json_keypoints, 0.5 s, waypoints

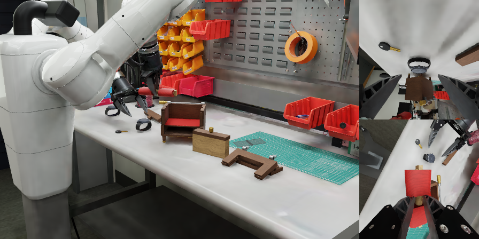R 427 21 194, 30 14 -94, 85 41 33, 16. L 486 207 73, 9 -71 -70, 99 14 -1, 82. Camera -434 -978 471, 67 69 -28, 72 -70 0
{"right": {"points": [390.8, 4.6, 306.8, 412.2, 13.6, 187.7, 442.6, 28.3, 199.6]}, "left": {"points": [474.8, 292.0, 156.9, 536.6, 214.1, 72.5, 435.2, 200.2, 73.1]}}

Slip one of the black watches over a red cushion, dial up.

{"right": {"points": [390.8, 4.7, 307.0, 418.9, 17.0, 190.6, 435.9, 25.2, 197.3]}, "left": {"points": [471.2, 294.7, 156.6, 531.1, 216.2, 71.4, 429.3, 204.8, 71.8]}}
